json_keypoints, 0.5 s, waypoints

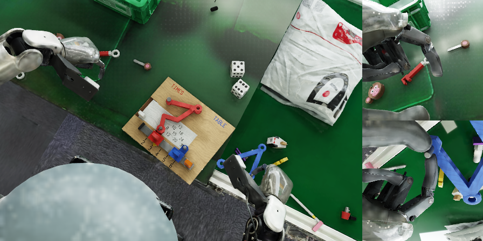R 367 -203 64, 7 33 -94, 98 -22 0, 7, tips 89 107 102, 39 127 128, 15 103 70, -4 109 76, -20 104 68. L 375 314 164, -26 -16 -95, -89 43 16, 37, tips 96 -103 97, 41 -149 134, 15 -102 70, -3 -112 70, -17 -107 70. Camera 141 -94 1157, 24 13 -96, 47 -88 0
{"right": {"points": [358.6, -242.7, 176.9, 354.0, -199.7, 64.2, 380.1, -205.6, 64.1], "thumb": [88.5, 107.1, 102.3], "index": [39.0, 126.7, 128.0], "middle": [14.8, 103.2, 69.6], "ring": [-3.6, 108.7, 76.2], "little": [-19.6, 104.4, 68.1]}, "left": {"points": [405.6, 333.8, 278.7, 349.7, 326.6, 169.0, 400.3, 301.8, 159.7], "thumb": [95.6, -102.9, 96.5], "index": [40.9, -148.7, 134.4], "middle": [15.2, -101.6, 70.0], "ring": [-2.6, -112.0, 70.2], "little": [-17.0, -107.0, 70.0]}}

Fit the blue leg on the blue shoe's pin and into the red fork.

{"right": {"points": [409.2, -152.9, 226.3, 389.2, -111.4, 115.0, 408.8, -107.2, 114.9], "middle": [14.8, 103.2, 69.7]}, "left": {"points": [405.6, 333.8, 278.7, 347.3, 327.8, 169.4, 402.7, 300.6, 159.2], "thumb": [95.5, -103.2, 96.5], "index": [40.8, -148.2, 134.3], "middle": [15.2, -101.6, 70.1]}}
